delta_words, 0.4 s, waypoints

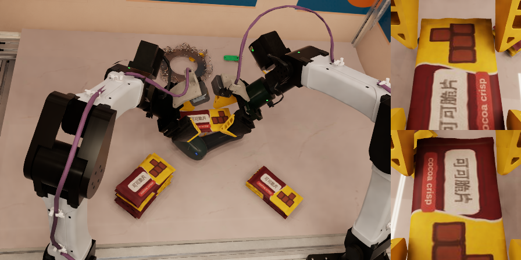R 168 737 590, -67 73 -14, -17 2 98, 66. L 101 738 576, 79 60 13, 19 -4 -98, 65. Camera 887, 12 80 59, 99 -14 0

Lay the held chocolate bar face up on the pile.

R right 1 down 1 close 41 L left 2 up 1 near 1 tipaway 0 open 28
